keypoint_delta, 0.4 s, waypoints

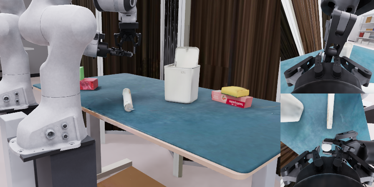R -64 103 1414, -1 98 21, -99 1 -11, 58. L -62 117 1413, 98 17 9, 9 0 -100, 37. Camera 324, 0 22 97, 100 0 0

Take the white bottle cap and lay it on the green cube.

R505472499504500499495500500 L500500500496500537503500463
